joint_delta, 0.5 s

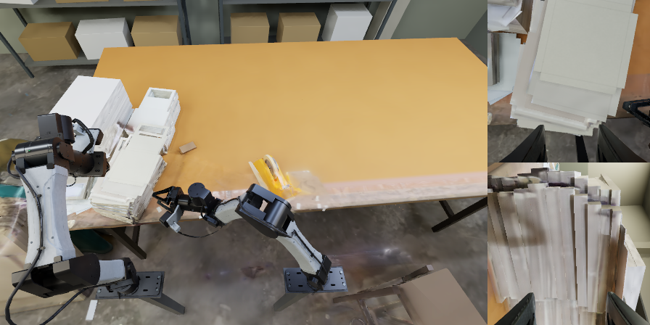R joints 59 133 73 52 -19 -90, 267 237 107, 21 97 -12, 7 11 99, 48. L joints 14 76 98 -84 5 12, 271 359 311, 46 2 -89, 1 -100 -2, 36. Camera -157 -36 947, 57 -4 -82, -3 -100 3

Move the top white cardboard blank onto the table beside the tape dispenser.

R509496536519528499501 L500500500500500500499
